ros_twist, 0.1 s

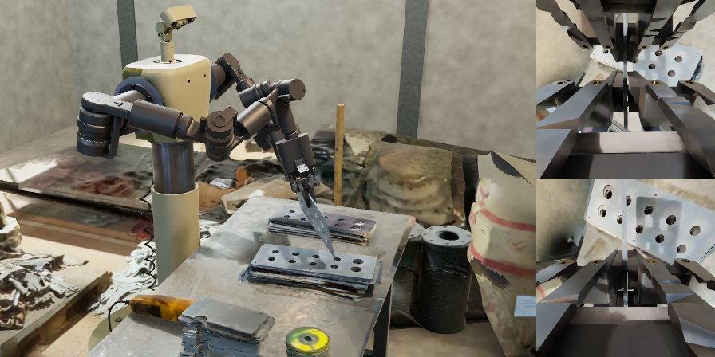R 488 -54 213, 31 0 -95, -81 -52 -26, 4. L 457 -14 229, 46 -33 -82, -82 -52 -25, 5. Camera 948 -1674 900, -32 88 -34, 94 34 0

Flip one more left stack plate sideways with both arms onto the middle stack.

right_twist: {linear: {x: 0.008, y: -0.002, z: 0.008}, angular: {x: 0.03, y: -0.06, z: 0.03}}
right_gripper: {position: 0.000}
left_twist: {linear: {x: 0.003, y: 0.002, z: 0.008}, angular: {x: 0.06, y: -0.05, z: -0.01}}
left_gripper: {position: 0.000}
